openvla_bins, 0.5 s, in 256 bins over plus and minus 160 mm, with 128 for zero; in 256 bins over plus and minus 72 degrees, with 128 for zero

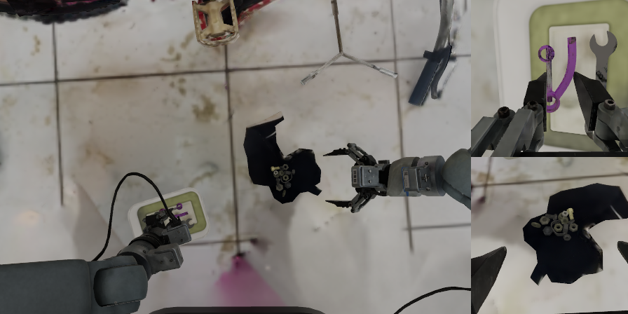R 201 48 884, -71 5 70, -4 -100 3, 100. L -155 141 958, 15 -28 95, 28 93 23, 25. Camera 1001, 1 -3 -100

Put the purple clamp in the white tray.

128 128 128 128 128 128 254 128 128 133 128 129 128 100
